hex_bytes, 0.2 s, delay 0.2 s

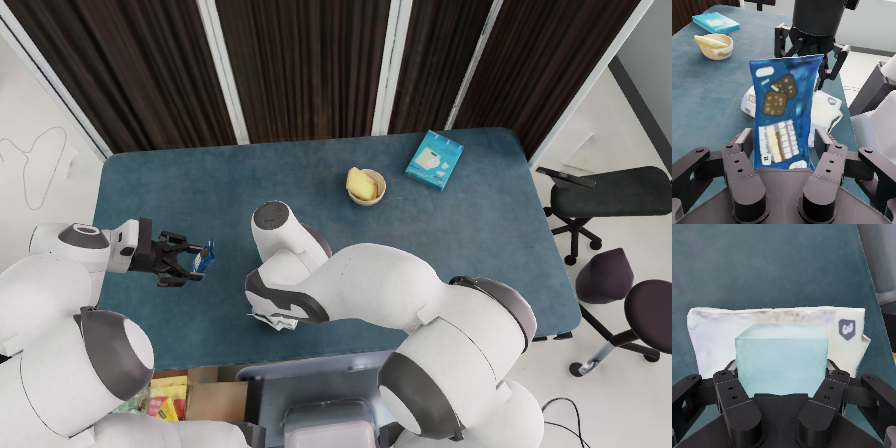R -113 1048 391, 0 100 -1, -31 -1 -95, 66. L -318 972 398, 81 58 10, 19 -11 -98, 60. Camera 1179, 1 89 46, 100 -1 0

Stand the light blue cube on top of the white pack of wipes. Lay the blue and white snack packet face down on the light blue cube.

8037FD802800800800B0D800800800800800800496
